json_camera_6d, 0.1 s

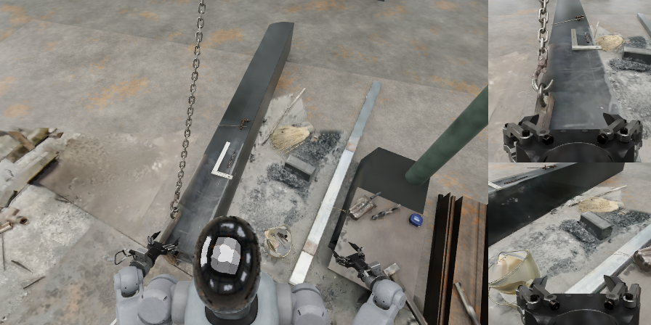R 441 383 1231, -25 -30 92, 94 -30 16, 87. L -345 337 1254, 26 -32 91, 95 25 -18, 97. Camera 1382, 0 -57 -82
{"right": {"position": [0.441, 0.383, 1.231], "rotation": [-0.229, -0.906, -0.355, 0.940, -0.301, 0.159], "gripper": 0.087}, "left": {"position": [-0.345, 0.337, 1.254], "rotation": [0.167, -0.915, -0.367, 0.951, 0.247, -0.184], "gripper": 0.097}}

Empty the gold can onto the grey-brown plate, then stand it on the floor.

{"right": {"position": [0.424, 0.367, 1.247], "rotation": [-0.343, -0.870, -0.353, 0.899, -0.414, 0.146], "gripper": 0.048}, "left": {"position": [-0.345, 0.337, 1.254], "rotation": [0.167, -0.915, -0.367, 0.951, 0.247, -0.184], "gripper": 0.097}}
